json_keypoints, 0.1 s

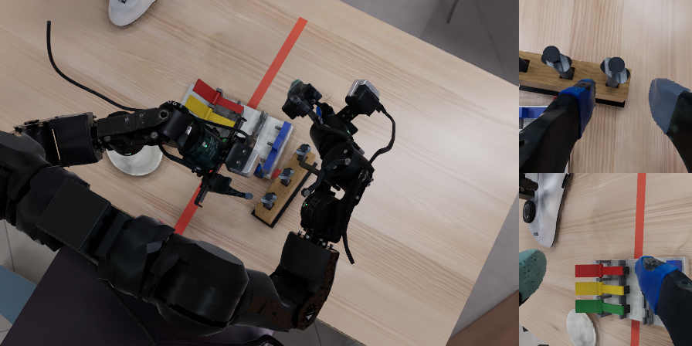R 376 -124 230, 57 58 -58, 2 -72 -70, 62. L 213 -108 163, 4 -74 -67, -100 -5 0, 34. Camera -54 -264 1370, 23 13 -96, 48 -88 0
{"right": {"points": [307.5, -193.8, 299.1, 375.1, -94.5, 258.3, 377.0, -153.5, 200.9]}, "left": {"points": [208.5, -18.8, 243.1, 185.8, -109.2, 162.8, 239.9, -106.4, 162.6]}}

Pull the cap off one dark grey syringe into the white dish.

{"right": {"points": [308.4, -193.4, 299.1, 376.7, -94.2, 259.2, 378.9, -152.8, 201.7]}, "left": {"points": [209.6, -16.8, 241.6, 186.8, -106.6, 160.6, 240.9, -103.7, 160.2]}}
